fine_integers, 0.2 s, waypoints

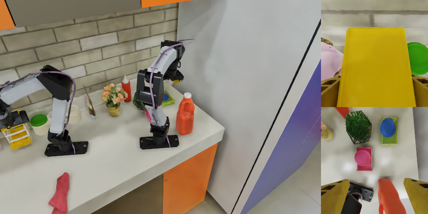R 193 -286 236, 31 12 -94, 34 -94 -1, 94. L 72 468 133, 53 27 -81, 47 -88 1, 89. Camera -742 -157 848, 77 -8 -63, -10 -99 1
19327,-28617,23587,-29931,-5170,-5071,9380,7243,46789,13273,-27715,-6999,-9144,8923

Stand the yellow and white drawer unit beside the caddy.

19327,-28617,23588,-29924,-5197,-5080,9440,7590,46955,11453,-27535,-6600,-9881,7006
